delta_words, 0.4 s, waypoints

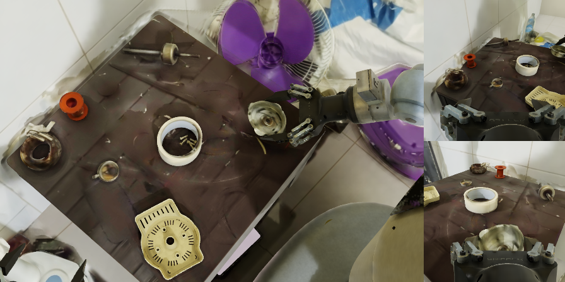R 105 908 405, -86 50 7, 7 -2 100, 80. L -250 797 124, 20 57 80, 97 0 -24, 103. Camera 951, 0 93 37, 100 0 0

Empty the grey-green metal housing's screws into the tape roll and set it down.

R down 11 away 1 tipleft 1 close 17 L right 0 tipaway 0 open 1
